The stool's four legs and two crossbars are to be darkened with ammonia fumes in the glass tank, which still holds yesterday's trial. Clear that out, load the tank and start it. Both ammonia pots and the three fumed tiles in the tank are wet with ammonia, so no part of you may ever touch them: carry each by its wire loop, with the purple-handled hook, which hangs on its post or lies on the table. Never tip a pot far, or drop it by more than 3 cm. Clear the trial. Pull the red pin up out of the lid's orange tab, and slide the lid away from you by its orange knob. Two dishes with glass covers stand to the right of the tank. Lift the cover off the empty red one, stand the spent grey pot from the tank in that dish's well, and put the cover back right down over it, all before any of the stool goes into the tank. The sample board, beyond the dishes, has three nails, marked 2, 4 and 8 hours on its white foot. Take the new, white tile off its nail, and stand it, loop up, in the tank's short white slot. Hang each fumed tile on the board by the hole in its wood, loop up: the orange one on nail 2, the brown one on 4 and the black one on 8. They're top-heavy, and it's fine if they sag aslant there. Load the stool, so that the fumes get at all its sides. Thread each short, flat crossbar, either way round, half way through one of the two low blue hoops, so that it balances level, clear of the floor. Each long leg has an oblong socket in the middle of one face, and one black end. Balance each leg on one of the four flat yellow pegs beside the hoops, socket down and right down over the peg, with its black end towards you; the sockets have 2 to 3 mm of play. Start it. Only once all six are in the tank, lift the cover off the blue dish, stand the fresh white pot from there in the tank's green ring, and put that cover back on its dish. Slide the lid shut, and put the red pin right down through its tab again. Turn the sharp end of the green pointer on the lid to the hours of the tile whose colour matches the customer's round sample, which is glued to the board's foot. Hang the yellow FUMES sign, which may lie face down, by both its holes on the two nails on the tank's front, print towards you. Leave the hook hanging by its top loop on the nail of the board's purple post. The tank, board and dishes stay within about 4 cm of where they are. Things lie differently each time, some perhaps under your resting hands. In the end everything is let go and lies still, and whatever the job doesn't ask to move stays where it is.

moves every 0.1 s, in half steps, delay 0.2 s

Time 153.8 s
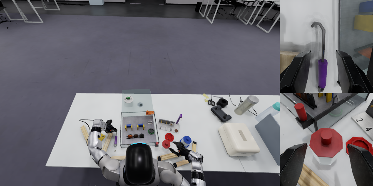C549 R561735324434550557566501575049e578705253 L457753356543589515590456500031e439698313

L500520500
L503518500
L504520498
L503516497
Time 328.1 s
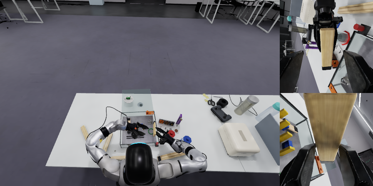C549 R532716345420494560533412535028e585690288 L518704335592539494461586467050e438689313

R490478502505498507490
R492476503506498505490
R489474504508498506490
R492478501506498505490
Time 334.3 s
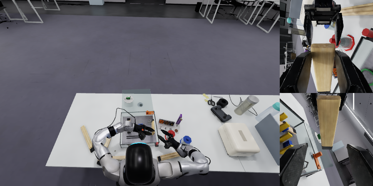C549 R540714339420488559538413533048e585688285 L529709335592538493462587467028e445693318

R500512506483500499532 L492520503510506513490
R497522513469498500532 L482540508518510526490
R496526517459500502518 L474554518527510536490
R496528517456500502500 L469558524527508539490
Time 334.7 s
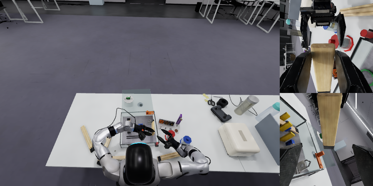C549 R539716339420492559536415538069e585688285 L529710335591541491459586470028e446693319

R496530517455500504500 L469556524527506542490
R496528517455500504500 L469556524525504542490
R496528517455500504500 L467550520523500544490
R496530517455500504500 L467548517520498544490
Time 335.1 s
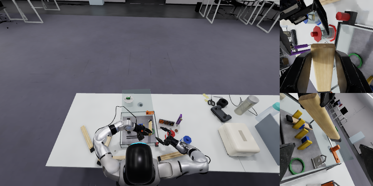C549 R538721342419508558535427559079e585687286 L524719337579561494439578486028e447690320

R494528516455500504500 L467544511518496547490
R493530518455500504500 L468542507515496547490
R493528518455500504500 L468540504514494549490
R494530516455500504500 L469540502512494547490
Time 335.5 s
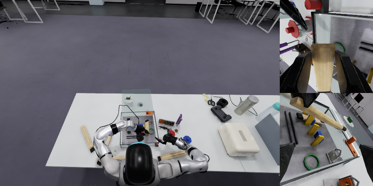C549 R538725344419523553535445576079e585688288 L519727339561579501421561493028e449687321

R493528515455498504500 L469540502511494549490
R493528515455498504500 L470540501509494547490
R494528516456500502500 L470542501509492547490
R496528517456500502500 L471544504508492549490
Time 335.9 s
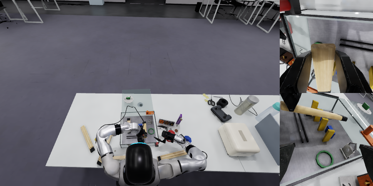C549 R536730347417535544534467588079e585689290 L515733338537593506407537495028e454684322

R494528516456498502500 L475550508508492549490
R494528516456498502500 L478554510508492549490e561518512
R499518510470500501500 L480552517508490533490e540522508
R500508506486502501500 L485544521508492515490
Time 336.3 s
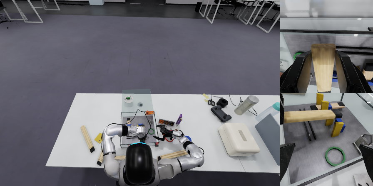C549 R535735350416544533533491594079e584692295 L513742335510599508401510496028e463684325

L484540518506494505490
R497494503 L490536515506498502490
R496494502 L493528515506498502490
R496494502 L493518515505498504490
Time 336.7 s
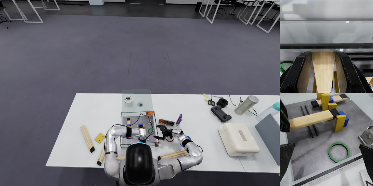C549 R535737350417547529533500594079e583693297 L511750335500600509400501493028e467688326

R497494503 L494514513505498504490
R499496504 L494516510
R497496503 L494518510
R499498502 L492518512
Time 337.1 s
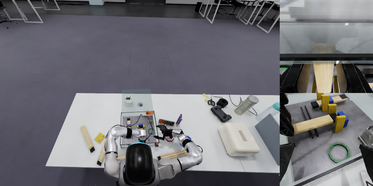C549 R535737350417547529533501594079e583693297 L511753336500600510400501493028e468690326

L494518513506498502490
L492512512
L492506512
L492502512
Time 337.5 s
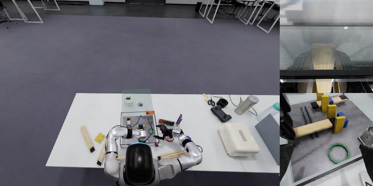C549 R535737351417547529533501594079e583693297 L511756336500600510400501493028e468691326

L494502510
L494502510
L495502509
L496502505
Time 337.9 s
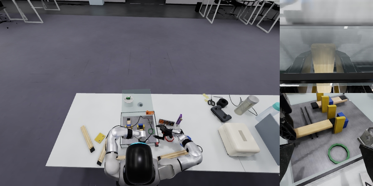C549 R535737351416546529533500594079e583693297 L511756336500599511400501493028e468691326

L497500503
hold
hold
hold
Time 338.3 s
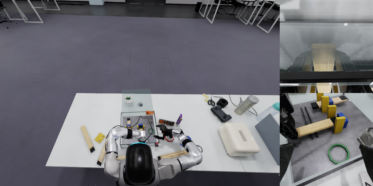C549 R535737351416546529533500594079e583693297 L511756337499599512400500492028e468691326

L499500502497500500490
L499500504
hold
L502498501496502499490
hold
L502498501
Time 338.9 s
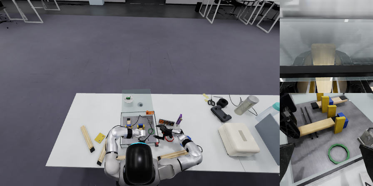C549 R535737351416546529533500594079e583693297 L510756338499599512400500492028e468691326

L502498504
L502498504
L503498505
L503498505
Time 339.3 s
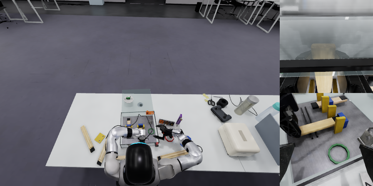C549 R535737351416546529533500594079e583693297 L510756339498599511400499493028e468691326

L502498507
L502498510
L502498513
L502498513
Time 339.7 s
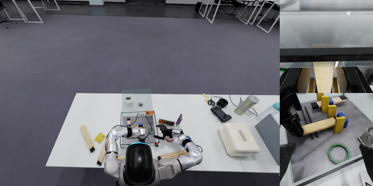C549 R535737351416546529533500594079e583693297 L510756340499599510400500493028e469692326

L504498511
L502498513
L502498513
L502498513
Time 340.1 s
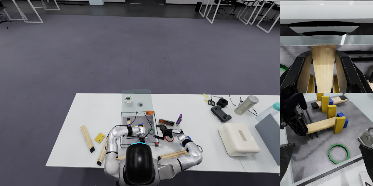C549 R535737351416546529533500594079e583693297 L510757343499599510400499493028e469692326

L502498513
L502496513
L502498513
L501498514
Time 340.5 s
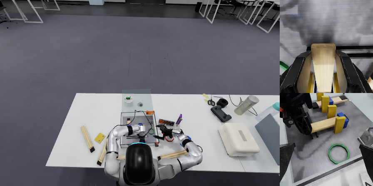C549 R535737351416546529533501594079e583693297 L509757345499599510400499494028e470692326

L502496513
L502496513
L501498514
L502498513
